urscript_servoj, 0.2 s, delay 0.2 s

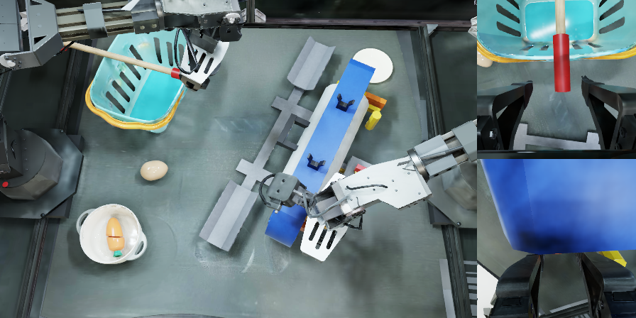R joints 22 7 21 -1 63 49, -124 -138 86, 1 -1 -100, 89 -45 1, 33. L joints 19 20 -12 12 98 -144, 160 107 175, 9 32 -94, 94 -33 -2, 52. Camera -280 9 855, 36 2 -93, 2 -100 -1
servoj([0.3874, 0.1231, 0.3726, -0.0206, 1.0920, 0.8508]) # right
rq_move(134) # right
servoj([0.3231, 0.3439, -0.2017, 0.2130, 1.7187, -2.5137]) # left
rq_move(64) # left

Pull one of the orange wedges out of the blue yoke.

servoj([0.3865, 0.1254, 0.3518, -0.0161, 1.1006, 0.8479]) # right
rq_move(130) # right
servoj([0.3312, 0.3364, -0.2162, 0.2181, 1.7308, -2.5351]) # left
rq_move(68) # left
